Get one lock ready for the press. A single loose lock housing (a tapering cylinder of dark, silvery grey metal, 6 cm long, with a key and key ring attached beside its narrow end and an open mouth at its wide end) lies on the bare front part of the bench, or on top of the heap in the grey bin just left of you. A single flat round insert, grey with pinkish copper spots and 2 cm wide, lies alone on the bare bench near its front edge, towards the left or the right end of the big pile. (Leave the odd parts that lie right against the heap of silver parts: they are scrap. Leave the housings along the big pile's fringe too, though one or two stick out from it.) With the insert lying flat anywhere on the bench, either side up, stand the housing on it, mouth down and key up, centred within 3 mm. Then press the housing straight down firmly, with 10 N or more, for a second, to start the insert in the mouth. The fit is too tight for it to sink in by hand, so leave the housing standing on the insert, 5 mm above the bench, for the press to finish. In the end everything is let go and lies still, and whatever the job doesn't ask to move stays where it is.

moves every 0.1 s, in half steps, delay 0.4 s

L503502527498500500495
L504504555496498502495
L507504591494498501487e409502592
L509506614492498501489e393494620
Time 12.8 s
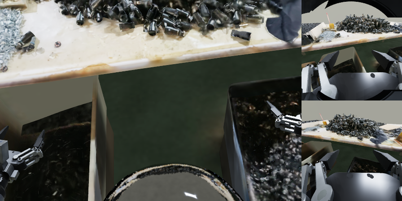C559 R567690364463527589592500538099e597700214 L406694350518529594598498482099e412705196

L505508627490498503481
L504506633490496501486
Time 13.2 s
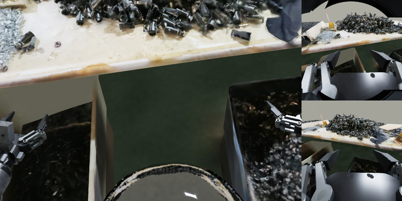C559 R567690364463527589592500538099e597700214 L407694364516533593599498484089e399706210

L491506614490496503480
L493510608488496503486
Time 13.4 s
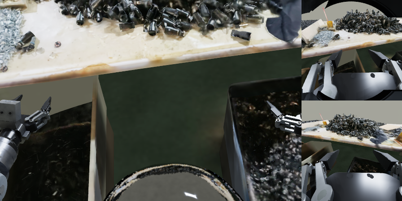C559 R567690364463527589592500538099e597700214 L408695373515535592599498484082e391705221

L489514605488494503490e476442616
L490520604486494502500
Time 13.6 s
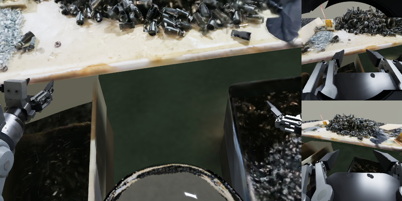C559 R567690364463527589592500538099e597700214 L408695390514539591599498486067e380699239

L487526591483494504500
L490532581484494502500e501446591
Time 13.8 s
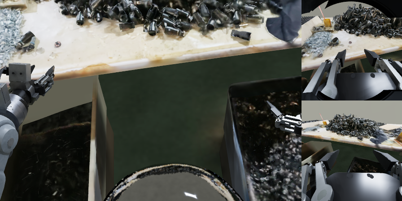C559 R567690364463527589592500538099e597700214 L408696401513543590599498487056e376694252

L488536563486494502500
L490536551488494503500
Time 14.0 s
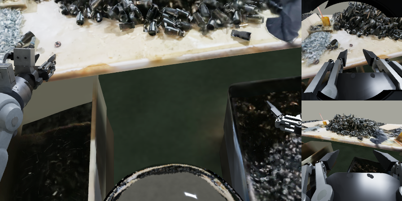C559 R567690364463527589592500538099e597700214 L409697409511546588599498488050e374690261

L494530532490496503500
L496520520494496501500
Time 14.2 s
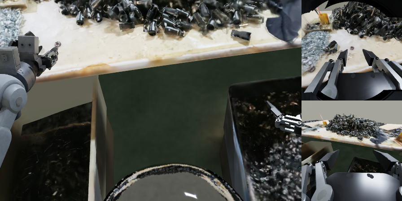C559 R567690364463527589592500538099e597700214 L408700420509552585600498491049e374684273

L497510510
L502506504e494484503
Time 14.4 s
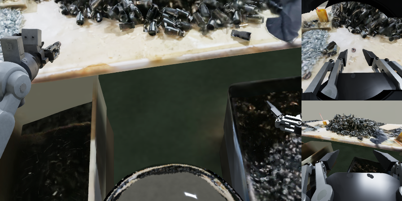C559 R567690364463527589592500538099e597700214 L407703426507556583600498492049e375680280

L500502500e492482501
L494498499
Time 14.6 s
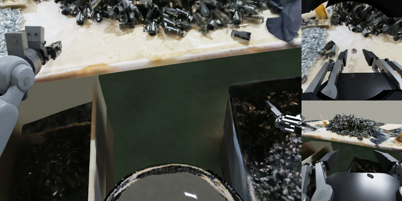C559 R567690364463527589592500538099e597700214 L407706429506558581600499494049e376678284

L498500500
hold
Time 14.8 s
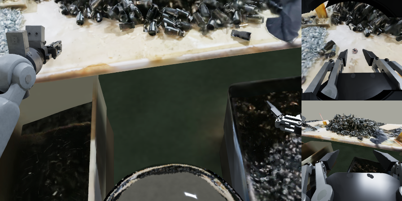C559 R567690364463527589592500538099e597700214 L407707429506559581600498494049e376678284

hold
L501512508500500500495
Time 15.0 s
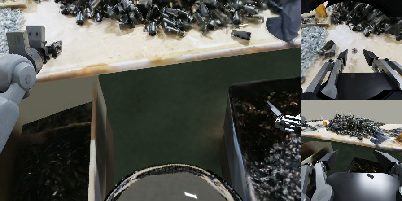C559 R567690364463527589592500538099e597700214 L407707429505559581600498495049e375676285

L503522512500500500495
L503526512
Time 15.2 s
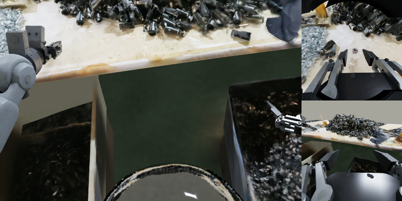C559 R567690364463527589592500538099e597700214 L407707429505559581600499495049e375676285

L501516508e491470507
L499514506e487462507
L493510507
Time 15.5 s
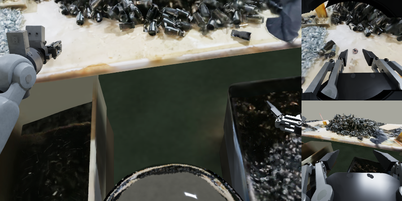C559 R567690364463527589592500538099e597700214 L407707430505559581600499495048e376676285

L497514508
L501516506
